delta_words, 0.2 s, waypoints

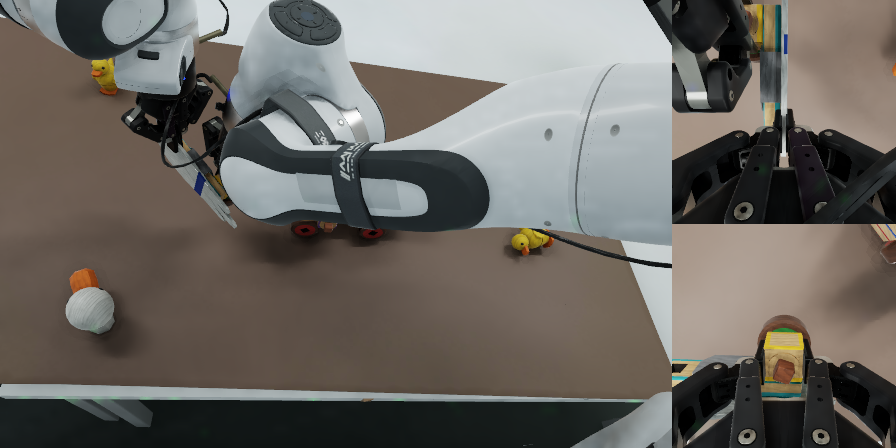R -76 573 423, -26 96 14, 71 29 -64, 32. L -157 523 448, -5 100 -1, -67 -4 -74, 6. Camera 714, 14 84 53, 99 -16 0

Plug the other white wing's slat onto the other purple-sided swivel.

R right 0 tipaway 0 close 32 L left 1 up 1 tipaway 0 close 6
